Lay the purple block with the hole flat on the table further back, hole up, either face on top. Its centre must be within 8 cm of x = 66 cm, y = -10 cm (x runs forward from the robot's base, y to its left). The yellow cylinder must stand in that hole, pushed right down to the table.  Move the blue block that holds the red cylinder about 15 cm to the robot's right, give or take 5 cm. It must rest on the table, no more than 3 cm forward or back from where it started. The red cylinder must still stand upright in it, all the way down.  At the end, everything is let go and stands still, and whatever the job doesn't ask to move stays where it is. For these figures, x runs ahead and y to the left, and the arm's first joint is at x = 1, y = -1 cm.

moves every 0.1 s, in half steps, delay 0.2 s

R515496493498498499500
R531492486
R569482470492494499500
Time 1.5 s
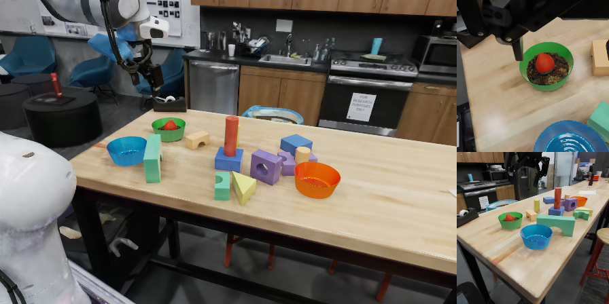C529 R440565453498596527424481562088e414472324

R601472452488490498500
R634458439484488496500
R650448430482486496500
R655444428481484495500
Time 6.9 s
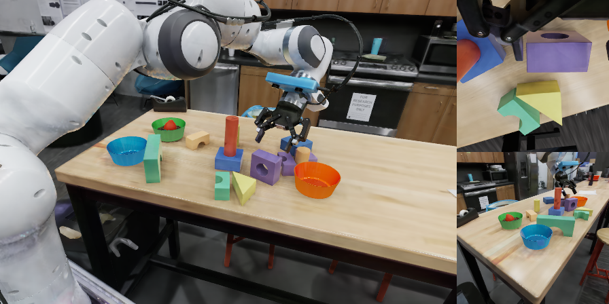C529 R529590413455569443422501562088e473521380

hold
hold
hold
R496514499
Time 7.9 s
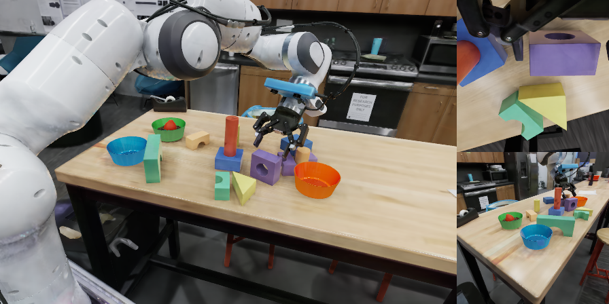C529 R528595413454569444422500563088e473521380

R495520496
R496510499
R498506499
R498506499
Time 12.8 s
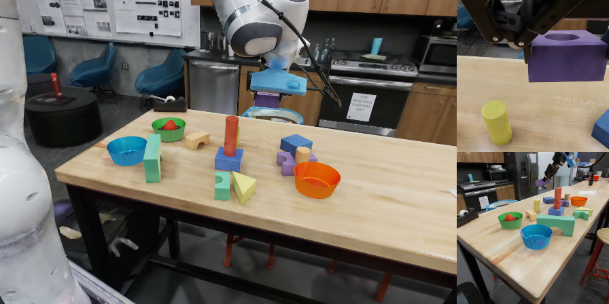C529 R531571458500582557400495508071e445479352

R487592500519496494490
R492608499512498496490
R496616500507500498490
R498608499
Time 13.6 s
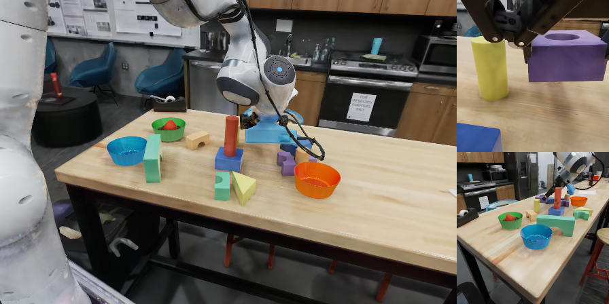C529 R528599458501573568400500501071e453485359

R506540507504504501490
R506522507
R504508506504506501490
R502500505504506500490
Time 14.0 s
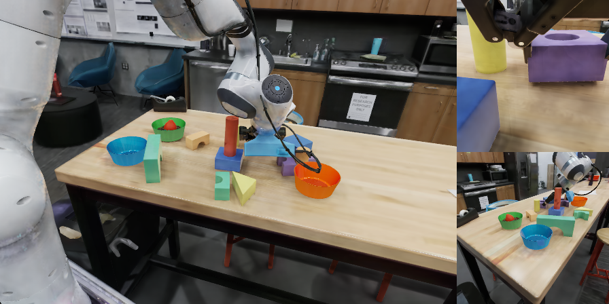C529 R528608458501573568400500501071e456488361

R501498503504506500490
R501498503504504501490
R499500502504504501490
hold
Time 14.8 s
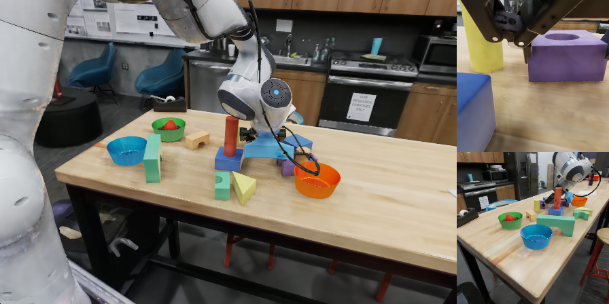C529 R529608459502572570400500503071e457489362

hold
R500500500500500500518
R501500498500500500518
R501500498500500500518
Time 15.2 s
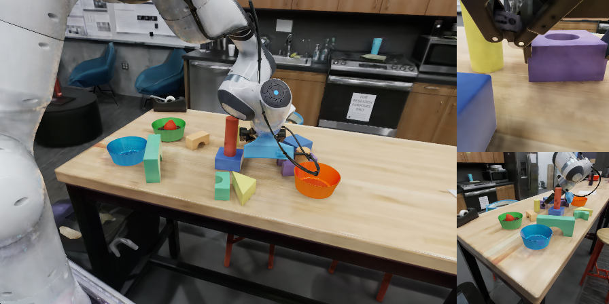C529 R529608459502572570400500503071e457489362

R501500498500500500512
hold
hold
hold
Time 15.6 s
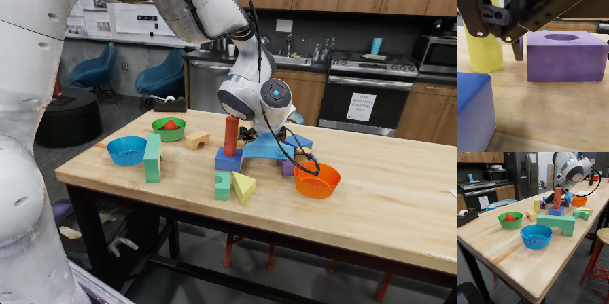C529 R529608459502572570400500503088e457489362

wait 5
R498480499
R498460499
R498422499497502501500
R494388498
R488382498492504504500
R478390496489506507500
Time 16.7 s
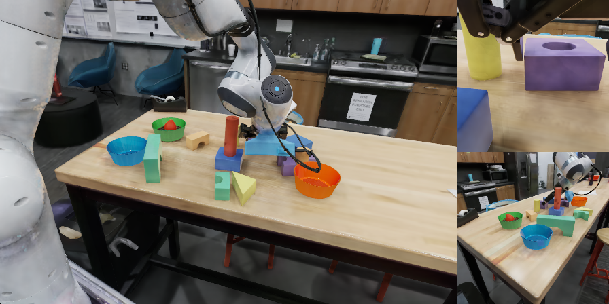C529 R530604459503572570400501504088e456488361

R462416492479510509500
R452440491474512512500
R445466492465518513500
R445484494458522514500
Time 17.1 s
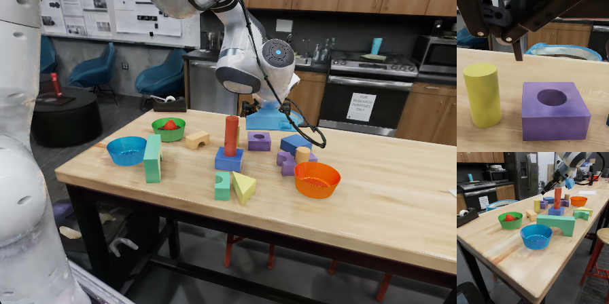C529 R530588461505575566400500507088e449483357

R442494495454528515500
R441500497452530514500
R435500497445534516500
R435498497438538517500
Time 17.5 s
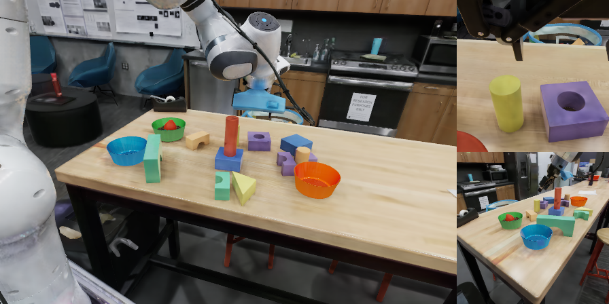C529 R523585462506586550401497516088e444481356

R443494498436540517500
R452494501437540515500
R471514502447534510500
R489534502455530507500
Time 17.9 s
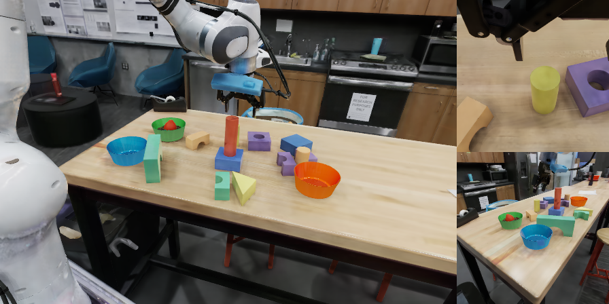C529 R510585463502597524405494532088e442481359

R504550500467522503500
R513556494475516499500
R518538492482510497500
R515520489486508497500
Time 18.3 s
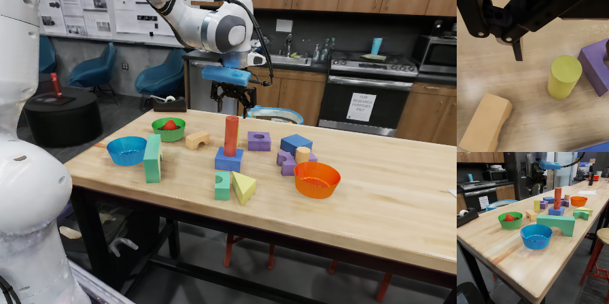C529 R505589465498600507410495543088e443485365

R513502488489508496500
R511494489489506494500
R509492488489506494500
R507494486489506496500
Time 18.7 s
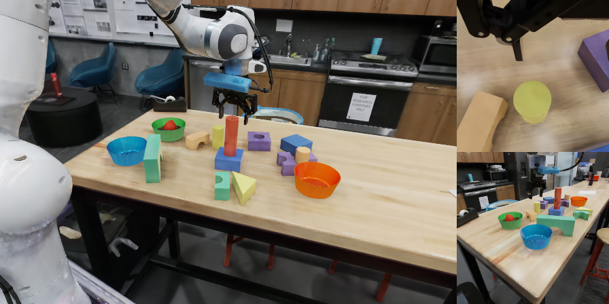C529 R506593465497600505410496544088e445487369

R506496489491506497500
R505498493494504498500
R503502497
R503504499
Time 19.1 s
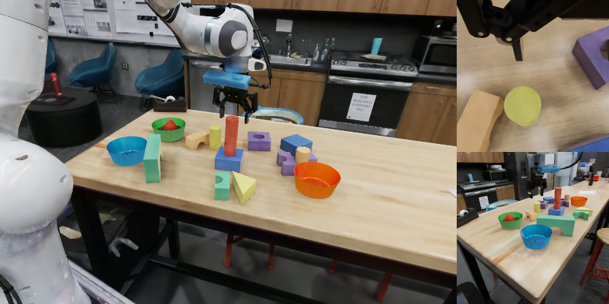C529 R507592464499600501411499546088e444487369

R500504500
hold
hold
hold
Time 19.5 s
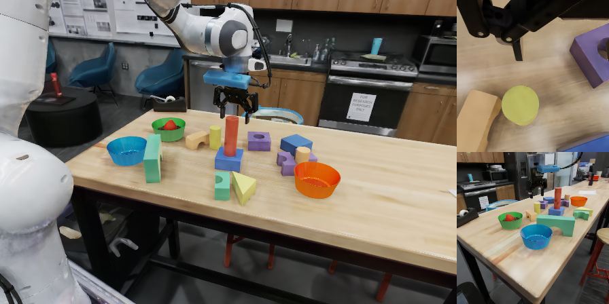C529 R507593463500600500412500547088e444487369

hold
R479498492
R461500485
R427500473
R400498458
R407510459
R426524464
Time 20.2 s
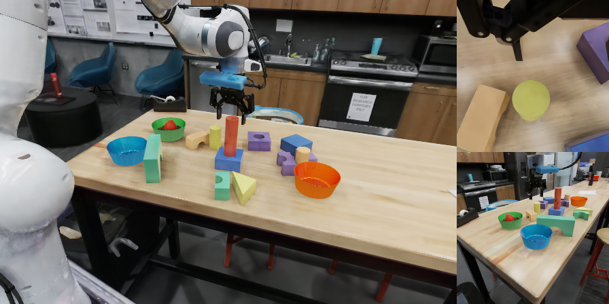C529 R503594463499600498412500547088e443487369

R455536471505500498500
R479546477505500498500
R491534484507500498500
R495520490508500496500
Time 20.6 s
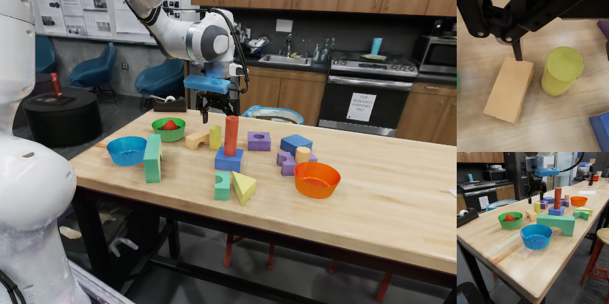C529 R492597460499600497411500546088e439484366

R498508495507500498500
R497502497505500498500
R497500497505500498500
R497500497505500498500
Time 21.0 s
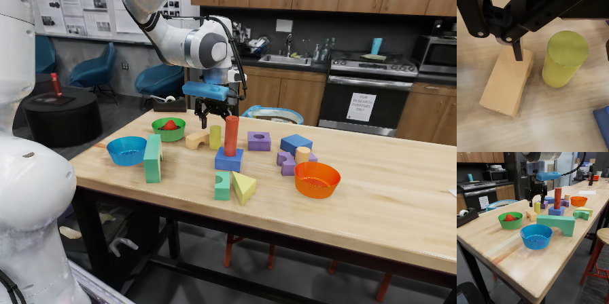C529 R492600458499600497411500546088e439484366

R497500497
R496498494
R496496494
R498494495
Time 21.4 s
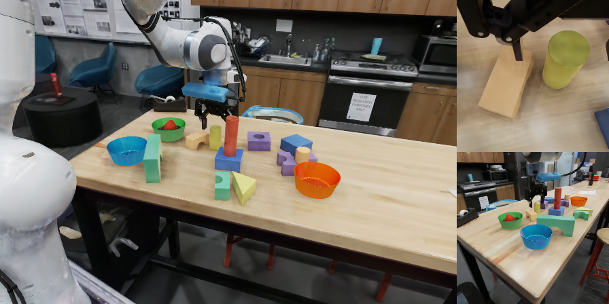C529 R492601459500600499411500546088e439484365

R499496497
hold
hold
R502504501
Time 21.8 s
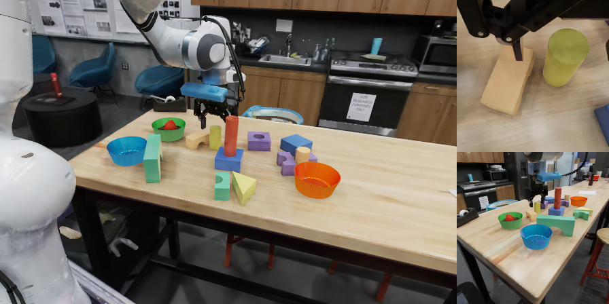C529 R491600458500600500411500546088e439483364

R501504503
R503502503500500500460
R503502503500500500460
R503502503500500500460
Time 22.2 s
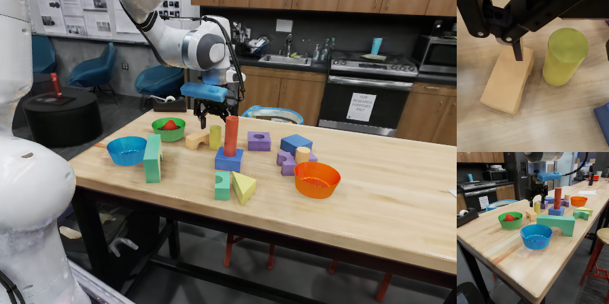C529 R491600458500600500411500546087e439483364

R501502503500500500460
R501502503500500500460
R501502503500500500460
R501502503500500500460
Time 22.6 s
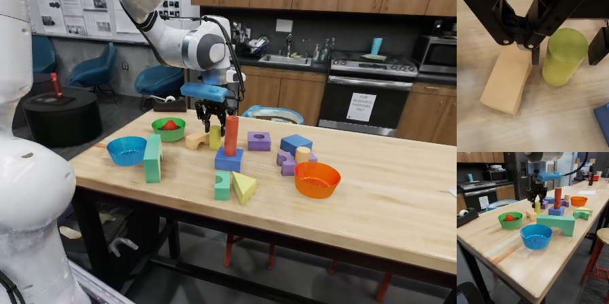C529 R491600458500600500411500546051e439483364

R501502503500500500462
R501502503500500500468
R501502503500500500468
R501502503500500500468
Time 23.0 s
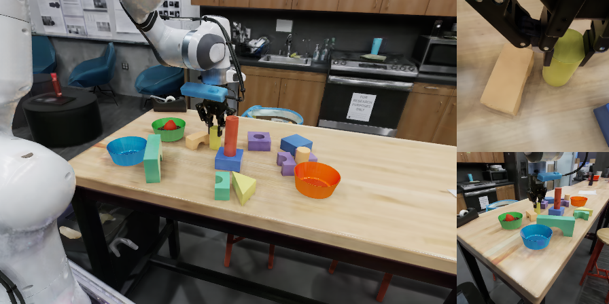C529 R491600458500600500411500546032e439483364

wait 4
R501484503
R501468503
R508436501
R511410498500500500490
R543408493504500500490
R570414490508500496490
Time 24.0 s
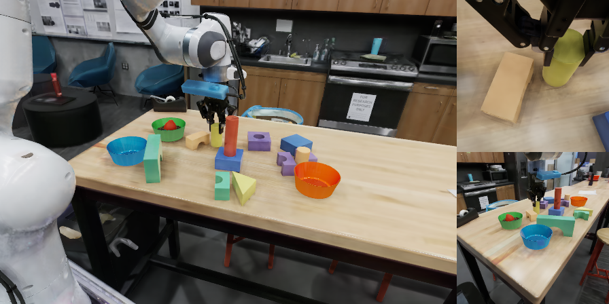C529 R493597460501600502411500547032e439482364

R609436489513498494490
R633456492515496493490
R637468498517496494490
R631478510519496494490
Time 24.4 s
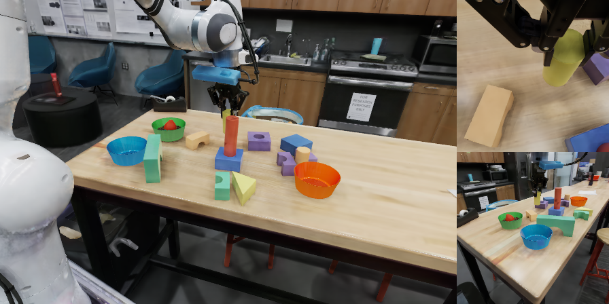C529 R505586460505600507412501548032e440482361

R603496517517494496490
R580508521514494497490
R546522519509494499490
R522530517506494502490
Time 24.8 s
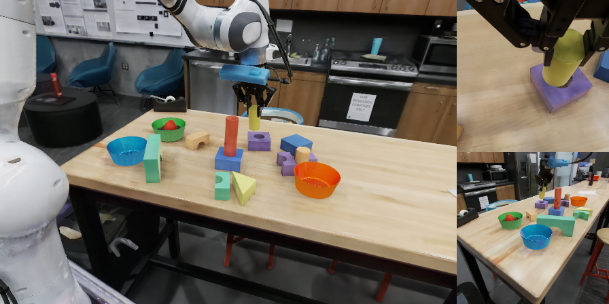C529 R524583459510598515413502548032e445483362

R506522513505496504490
R500510511505496504490
R499498508505496504490
R497492507505496504490
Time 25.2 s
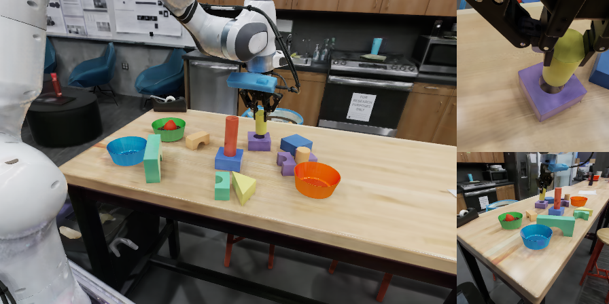C529 R529587461511598516412502548032e447486364

R498490506505496504490
R498492506503494503490
R499494502
R498496499
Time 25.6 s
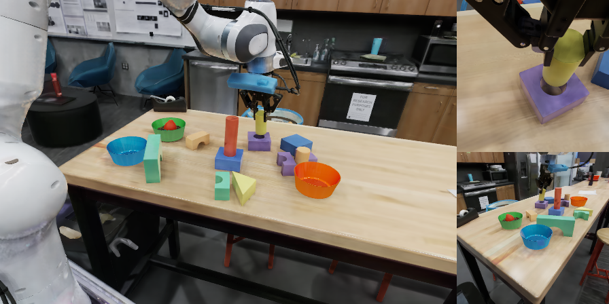C529 R529587462510598518412501548032e448486365

hold
R497500497
R496500499
R496500499
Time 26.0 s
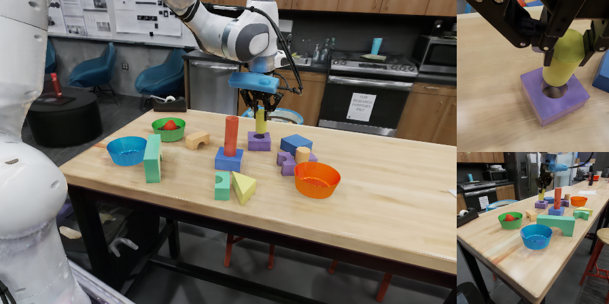C529 R529587462510598519411500546032e448486365

R496500499
R496500499
hold
hold
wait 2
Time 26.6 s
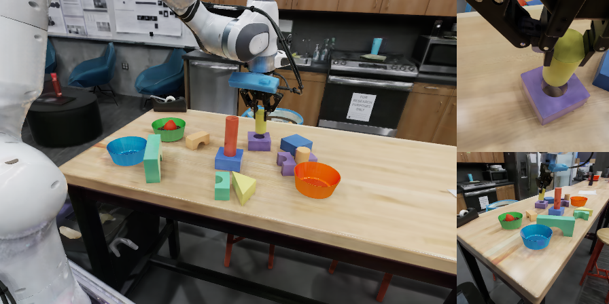C529 R529587462509598518411500546032e448486365

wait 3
R499508497
R499518497
R497524497
R495530496
R494528493497502501490
R495526492495502502490
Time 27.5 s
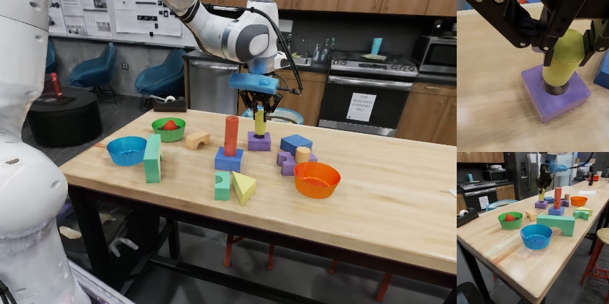C529 R528588461509598518411500546032e448486365

R498522495492502505490
R501520498487502506490
R506518507483502506490
R510518512480502508490
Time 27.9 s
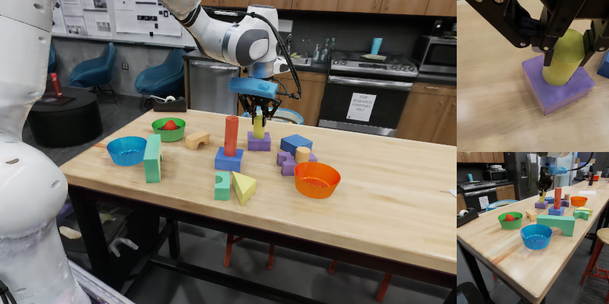C529 R527592460506599515411499546032e449488367

R515520516481502506490
R519522518479502505490
R520530514482504502490
R522536510487504500490
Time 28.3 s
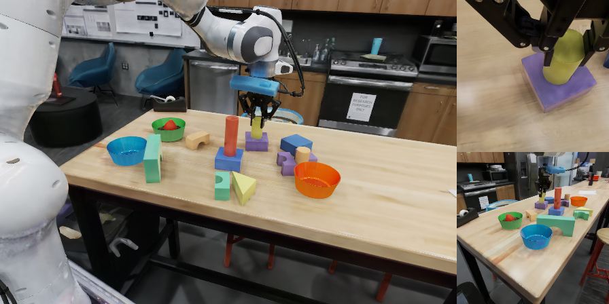C529 R526593461500600507411497545032e451491370

R521538506491504497490
R519536501493504495490
R515524499493504495490
R513514499496504494490
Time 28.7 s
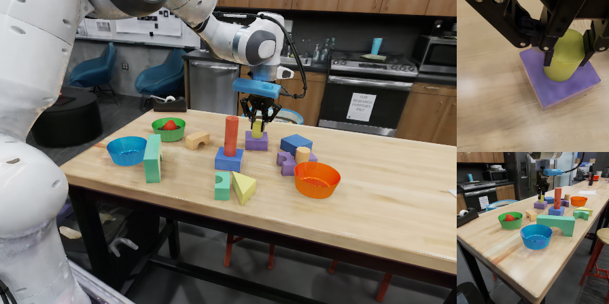C529 R527598463497600502411497545032e454496375

R513504499496504494490
R514502497496504494490
R512502496496504494490
R512504496496504494490
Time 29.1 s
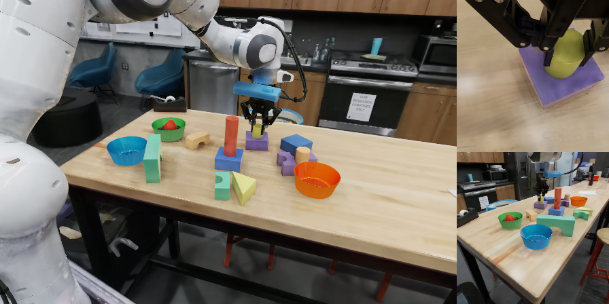C529 R527600463497600501411497545032e454497376

R510504497498504495490
R506504500
hold
hold
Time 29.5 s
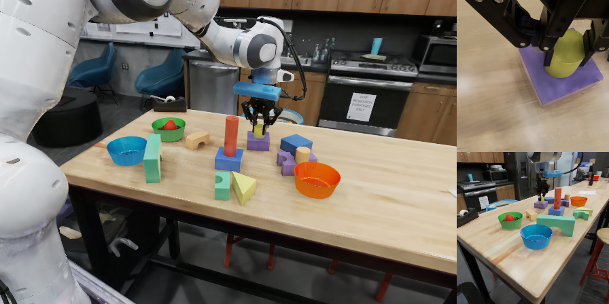C529 R529600462499600500411499546032e454497376

hold
hold
R501500503502500501521
R501500503502500501521
